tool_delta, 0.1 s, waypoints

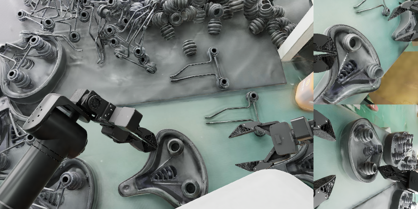R 215 804 134, -82 55 -13, -15 0 99, 73. L -9 811 146, 64 71 -30, -43 1 -90, 0. Camera 908, 0 95 32, 100 0 0

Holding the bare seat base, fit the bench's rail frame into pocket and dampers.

R453563450498480501501 L499499502500500499501
